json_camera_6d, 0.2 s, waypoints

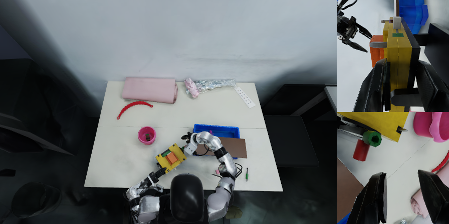R 96 164 1008, -52 21 83, -73 -61 -31, 37. L -21 337 1010, 81 -52 27, 0 46 89, 28. Camera 1146, -1 -47 -88
{"right": {"position": [0.096, 0.164, 1.008], "rotation": [-0.437, 0.768, -0.469, -0.733, -0.606, -0.310], "gripper": 0.037}, "left": {"position": [-0.021, 0.337, 1.010], "rotation": [0.585, 0.720, -0.374, -0.001, 0.461, 0.887], "gripper": 0.028}}

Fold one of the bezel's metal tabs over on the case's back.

{"right": {"position": [0.075, 0.166, 1.014], "rotation": [-0.332, 0.819, -0.467, -0.811, -0.501, -0.303], "gripper": 0.038}, "left": {"position": [-0.021, 0.337, 1.010], "rotation": [0.584, 0.721, -0.374, -0.002, 0.462, 0.887], "gripper": 0.017}}
